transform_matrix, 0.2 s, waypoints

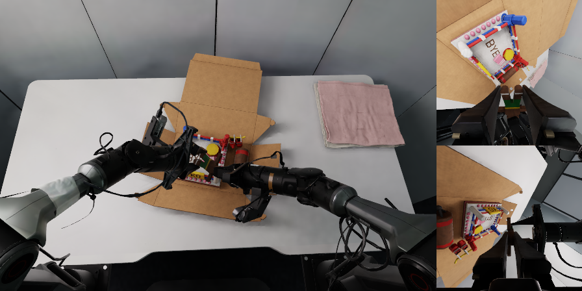R 242 -34 168, 33 79 -52, -29 60 74, 11. L 289 23 151, 30 -59 -75, 68 -42 60, 41. Camera 6 3 859, 41 -5 -91, -4 -100 3
right matrix: -0.900 -0.286 0.329 0.242 0.097 0.605 0.791 -0.034 -0.425 0.743 -0.517 0.168; gripper: 0.011
left matrix: 0.674 0.676 0.300 0.289 0.687 -0.424 -0.590 0.023 -0.272 0.604 -0.750 0.151; gripper: 0.041

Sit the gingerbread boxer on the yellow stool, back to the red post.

right gripper: 0.000
left matrix: 0.700 0.676 0.230 0.290 0.625 -0.424 -0.655 0.015 -0.345 0.603 -0.720 0.144; gripper: 0.037
